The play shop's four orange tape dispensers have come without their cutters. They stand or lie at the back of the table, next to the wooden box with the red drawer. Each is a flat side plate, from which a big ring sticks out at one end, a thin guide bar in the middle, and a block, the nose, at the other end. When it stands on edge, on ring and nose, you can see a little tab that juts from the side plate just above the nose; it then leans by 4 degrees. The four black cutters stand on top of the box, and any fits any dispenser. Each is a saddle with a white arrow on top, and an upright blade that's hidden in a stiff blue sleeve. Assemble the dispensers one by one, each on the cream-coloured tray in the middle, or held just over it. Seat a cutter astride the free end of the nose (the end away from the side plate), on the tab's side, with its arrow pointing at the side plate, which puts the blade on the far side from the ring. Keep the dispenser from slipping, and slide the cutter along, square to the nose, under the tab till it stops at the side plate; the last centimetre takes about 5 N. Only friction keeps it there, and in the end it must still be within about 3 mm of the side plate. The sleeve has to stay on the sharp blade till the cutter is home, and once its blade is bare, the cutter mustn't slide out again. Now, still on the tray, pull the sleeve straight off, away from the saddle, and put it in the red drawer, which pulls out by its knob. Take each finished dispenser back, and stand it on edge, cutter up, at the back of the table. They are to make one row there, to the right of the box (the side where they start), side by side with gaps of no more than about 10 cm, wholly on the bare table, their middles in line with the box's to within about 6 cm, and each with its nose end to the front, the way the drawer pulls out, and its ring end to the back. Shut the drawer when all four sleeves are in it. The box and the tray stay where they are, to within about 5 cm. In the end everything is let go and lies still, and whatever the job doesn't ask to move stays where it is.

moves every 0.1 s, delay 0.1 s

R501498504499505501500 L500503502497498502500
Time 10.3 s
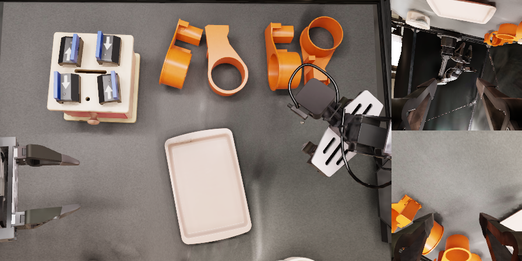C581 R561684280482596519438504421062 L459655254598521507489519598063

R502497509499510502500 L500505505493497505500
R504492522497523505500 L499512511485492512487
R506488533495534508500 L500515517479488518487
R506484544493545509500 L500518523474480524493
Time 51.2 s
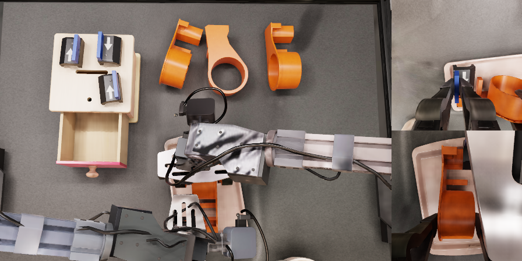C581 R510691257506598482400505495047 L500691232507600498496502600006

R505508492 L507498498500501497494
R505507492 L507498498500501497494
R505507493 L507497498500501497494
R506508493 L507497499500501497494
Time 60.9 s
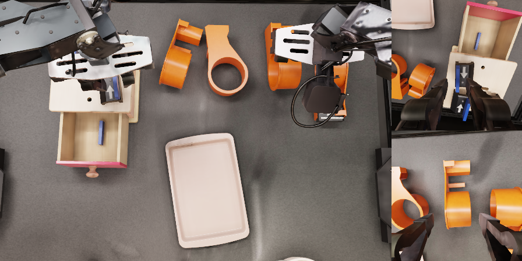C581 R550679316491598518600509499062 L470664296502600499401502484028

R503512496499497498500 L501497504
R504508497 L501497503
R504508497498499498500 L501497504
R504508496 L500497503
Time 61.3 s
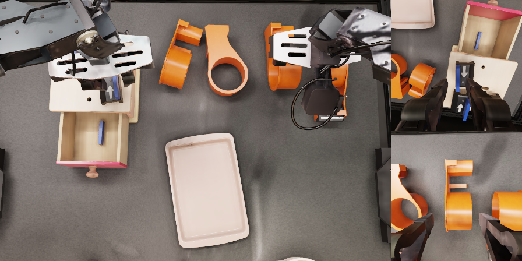C581 R550681316490598519600509502062 L470664297502600499401502484028

R504508497 L501497502
R504507497 L500497502
R504507497 L501497502
R504507497 L501497502
R504507497 L501497502
R504507497 L501497502
R504507497 L501497502
R504507497 L501497502
R504507497 L501497502
R504507497 L501498501
R504507497 L500498501
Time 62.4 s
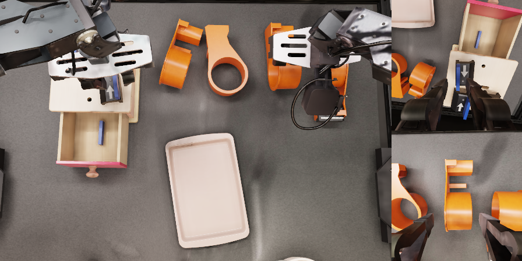C581 R550681316491598518600509502062 L470664297502600500401502484028

R503505498 L500498501
R502503499
R501502500
hold
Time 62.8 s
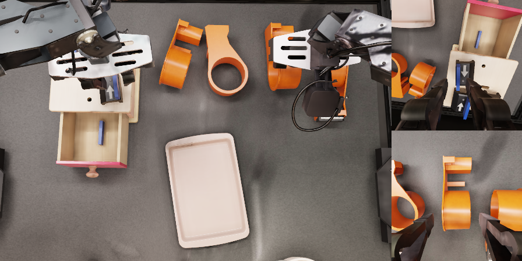C581 R550683316492598517600508503062 L470664297503600500401502484028

R502501501 L500498500
hold
L501498500
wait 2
R501502501
R501505500
R500511501
R500516503
R500519503
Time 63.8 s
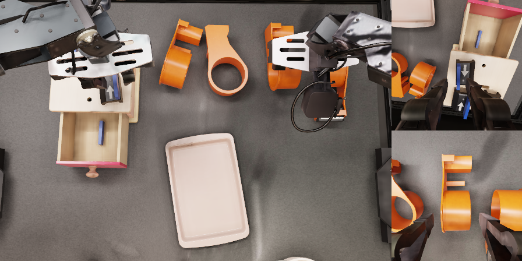C581 R550685316492598517600508503062 L471664297503600500401503484028

R501521503
R501517503
R501513503500501499500
R501508502
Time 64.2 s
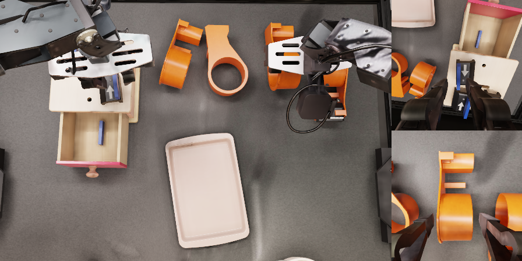C581 R550691316492598517600508504062 L471663297503600500401503484028

R501505501
R501502501500501500460
R502501500500501500460
R501500501500501500460 L500500500
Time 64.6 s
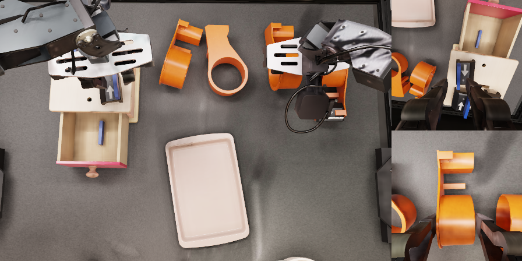C581 R550693316493598516600507504047 L471663297503600500401503484028

R501500500500500500460 L500501500
R501492499500501500460 L499507500
R501485497500501500460 L498512499500501501500
R501469492 L496519498
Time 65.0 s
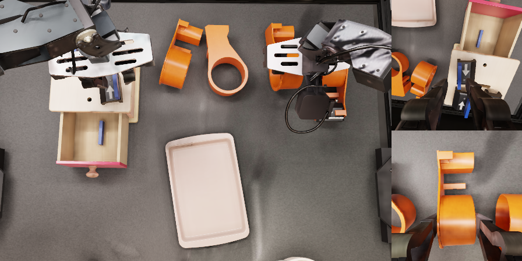C581 R551693316494599516600506503046 L471664297504600501401504484028

R498455490501502502490 L495524498
R493446482502506506490 L495524498
R491443474502510509490 L496521498
R486452466500519512490 L496517498499501503500
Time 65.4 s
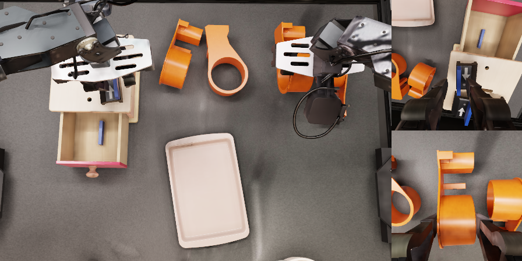C581 R552680311493599515600507497046 L471668297505600501401505485028

R483461461497527514490 L496515498498501503500
R477476461493537513490 L496513498498500503472
R474487462488543511490 L496512497498500503472
R471494464486546509490 L496511498498500503485
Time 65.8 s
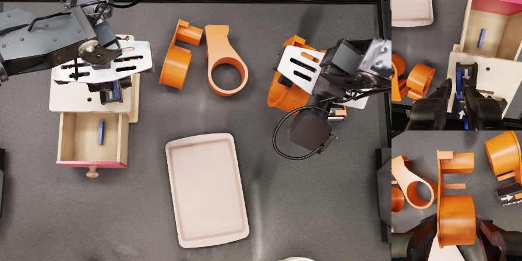C581 R547669298485598514589519458046 L470669297505600502401505486010

R467494466485548507490 L496511497498500503494
R466494466486549505490 L496509498498500503494
R466495466486549504490 L496507497498500503494
R466497467486549502490 L496495498498500503494
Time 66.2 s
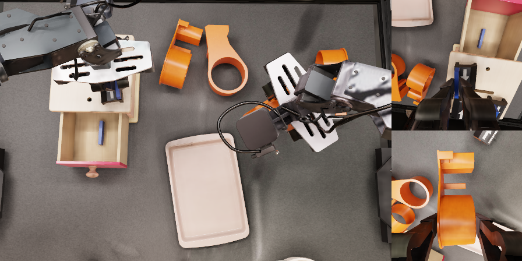C581 R538670285486599505543510411046 L470669297504600502401505486006

R467499470486550500490 L496484498498500503494
R467503474487550497490 L497473495499503501494
R468505476488551495490 L496467492500506500494
R468507478490551493490 L493474479501518498494
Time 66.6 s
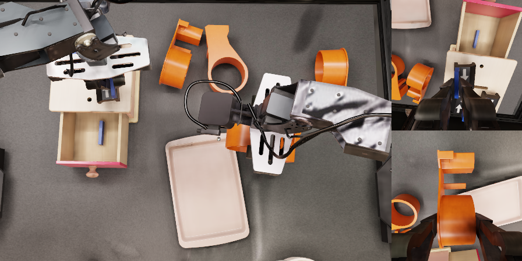C581 R530672275491600496478494403046 L469663297502600500401502487006

R468507479491550491490 L491486466501529498494
R469508479493550490490 L488501451502540497494
R469508479494550490490 L484512444503547497494
R470509479496547490490 L488519439504551497494
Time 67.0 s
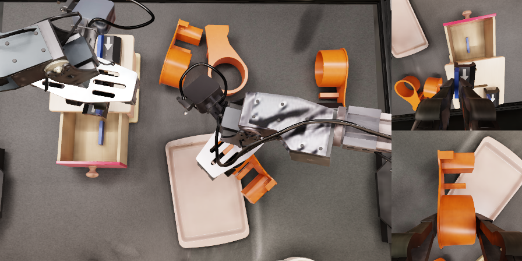C581 R521678267501599488421493439046 L465657285507600501404506526006

R471509480497545490490 L492522437504552498494
R476513484499535492490 L500525433503551499494
R480515487500526494490 L506526431503550500494
R485516493500515498490 L513527434503547501494
